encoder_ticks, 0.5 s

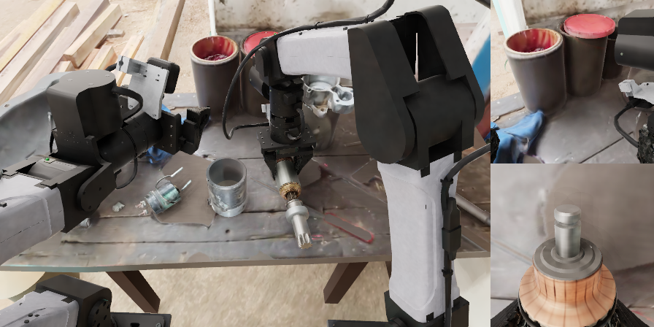R joints 27 122 92 -72 -3 16, 309 -66 45, -21 -5 -98, 17 -98 1, 45. L joints -14 53 25 11 9 5, 320 119 209, 87 -39 -28, -42 -91 -3, 93. Camera -90 -7 567, 62 3 -78, 4 -100 -1
2350,3432,3092,1229,2018,2227,45,1886,2653,2337,2176,2149,2102,93

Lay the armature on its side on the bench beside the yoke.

2348,3457,3070,1297,2020,2224,0,1886,2653,2337,2176,2149,2102,93
